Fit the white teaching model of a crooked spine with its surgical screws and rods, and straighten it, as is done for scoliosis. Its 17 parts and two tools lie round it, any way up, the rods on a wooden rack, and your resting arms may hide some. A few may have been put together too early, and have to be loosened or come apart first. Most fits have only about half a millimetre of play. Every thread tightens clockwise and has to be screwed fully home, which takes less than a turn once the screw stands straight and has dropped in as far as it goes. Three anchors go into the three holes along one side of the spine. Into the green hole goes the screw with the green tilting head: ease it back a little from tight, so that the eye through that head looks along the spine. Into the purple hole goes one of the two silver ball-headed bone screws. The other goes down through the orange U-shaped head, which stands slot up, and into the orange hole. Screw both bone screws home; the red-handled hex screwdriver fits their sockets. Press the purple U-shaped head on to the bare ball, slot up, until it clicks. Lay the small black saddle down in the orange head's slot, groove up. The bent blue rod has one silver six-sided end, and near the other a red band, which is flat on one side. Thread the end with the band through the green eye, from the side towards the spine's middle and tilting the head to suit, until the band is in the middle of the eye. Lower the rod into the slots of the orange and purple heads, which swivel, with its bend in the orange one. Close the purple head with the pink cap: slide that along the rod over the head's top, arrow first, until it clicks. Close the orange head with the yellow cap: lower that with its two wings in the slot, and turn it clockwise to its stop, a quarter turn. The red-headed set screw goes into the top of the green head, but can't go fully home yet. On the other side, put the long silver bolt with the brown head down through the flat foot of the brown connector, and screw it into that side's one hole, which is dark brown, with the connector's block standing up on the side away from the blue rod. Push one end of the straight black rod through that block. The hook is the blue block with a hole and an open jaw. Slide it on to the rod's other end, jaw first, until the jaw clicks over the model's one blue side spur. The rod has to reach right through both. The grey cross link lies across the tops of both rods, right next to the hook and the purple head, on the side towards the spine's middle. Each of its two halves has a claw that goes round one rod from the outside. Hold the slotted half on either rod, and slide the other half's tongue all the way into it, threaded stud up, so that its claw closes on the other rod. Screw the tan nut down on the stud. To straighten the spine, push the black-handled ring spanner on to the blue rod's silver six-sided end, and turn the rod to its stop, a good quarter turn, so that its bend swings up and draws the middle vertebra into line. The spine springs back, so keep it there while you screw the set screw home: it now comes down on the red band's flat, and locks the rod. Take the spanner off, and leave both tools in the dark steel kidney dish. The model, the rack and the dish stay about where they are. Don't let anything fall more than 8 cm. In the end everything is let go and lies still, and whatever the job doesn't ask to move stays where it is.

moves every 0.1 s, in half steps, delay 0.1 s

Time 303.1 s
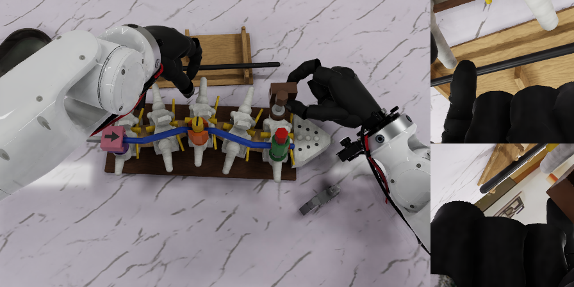C569 R529652331401513504496503400017e588609228 L487655339551582472498534594024e414597256

L500536570
L498536564
L500532552
L501530528
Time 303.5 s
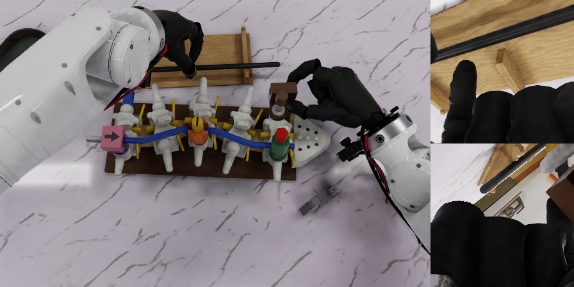C569 R529652331401513504496503400017e588609228 L487661351551582472498534594024e422597261

L503530510
L504532498
L507530495
L505520495
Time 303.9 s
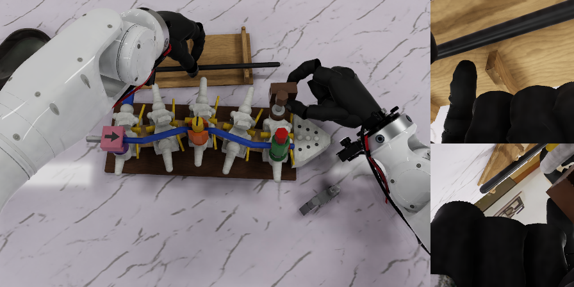C569 R529652331401513504496503400017e588609228 L488667353551582472497534594024e426597263

L500508496
L498502498500500498477
L500502498500500498477
hold
